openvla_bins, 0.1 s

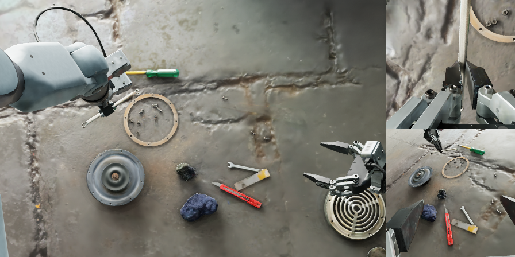R 251 64 1111, -81 -23 53, 53 -68 50, 86. L -214 -45 1322, -1 23 97, 58 79 -19, 8. Camera 1332, 0 -24 -97

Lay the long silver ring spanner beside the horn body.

128 128 128 128 128 128 219 128 131 130 127 128 127 0
